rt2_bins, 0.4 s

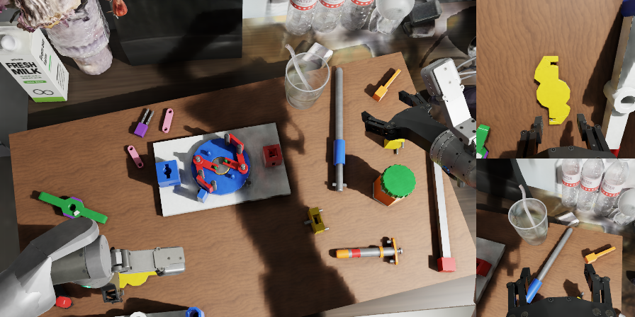R 469 -313 226, 78 25 -58, 29 -96 -3, 72. L 309 210 95, 1 0 -100, -100 7 -1, 47. Camera 169 19 1042, 31 -7 -95, -23 -97 0

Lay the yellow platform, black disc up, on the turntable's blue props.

0 128 128 128 128 128 128 0 128 128 118 128 128 128 92
